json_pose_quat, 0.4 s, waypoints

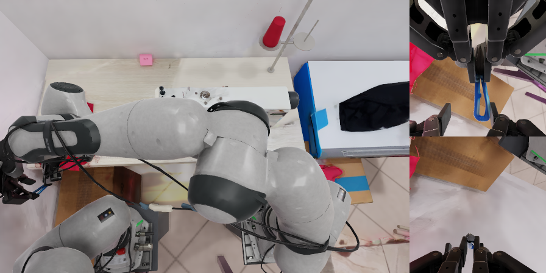R 161 475 210, -56 47 -69, -80 -53 29, 14. L 138 528 193, -20 -20 -96, -81 -51 28, 56. Camera 67 8 919, 30 -6 -95, -5 -100 5
{"right": {"position": [0.161, 0.475, 0.210], "rotation": [0.059, -0.782, 0.482, 0.391], "gripper": 0.014}, "left": {"position": [0.138, 0.528, 0.193], "rotation": [0.137, 0.869, -0.474, -0.039], "gripper": 0.056}}

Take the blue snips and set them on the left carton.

{"right": {"position": [0.167, 0.485, 0.206], "rotation": [0.066, -0.777, 0.489, 0.390], "gripper": 0.000}, "left": {"position": [0.138, 0.528, 0.192], "rotation": [0.137, 0.869, -0.474, -0.040]}}
